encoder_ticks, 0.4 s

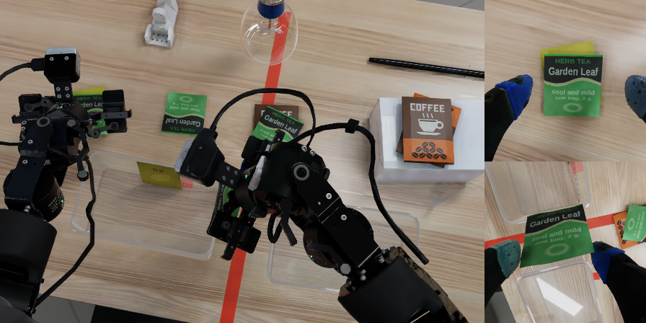R joints 28 17 -50 98 36 26 -85, 242 13 147, 8 31 -95, 98 -22 1, 62. L joints -17 -20 9 57 -26 9 34, 377 275 52, 60 15 -79, 24 -97 0, 79. Camera 53 -32 911, 30 6 -95, 18 -98 0
2367,2239,1485,3161,2459,2339,1084,62,1849,1815,2147,2702,1753,2147,2436,79

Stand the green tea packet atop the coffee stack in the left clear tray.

2390,2218,1468,3148,2466,2332,1072,59,1849,1815,2147,2702,1753,2147,2436,77
